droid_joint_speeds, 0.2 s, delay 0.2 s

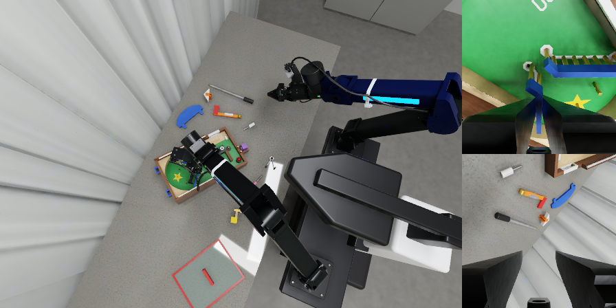R joints -11 63 31 -5 -7 45, 329 -284 219, 77 1 -64, 51 60 62, 42. L joints -25 146 117 -42 -16 -29, 525 60 86, 39 12 -91, -14 99 7, 6. Camera 303 190 962, 11 -26 -96, -92 -39 0

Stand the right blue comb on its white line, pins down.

[0.00, 0.00, 0.00, 0.00, 0.00, 0.00, 0.50, 0.00, 0.03, -0.02, 0.04, 0.00, 0.00, 1.00]
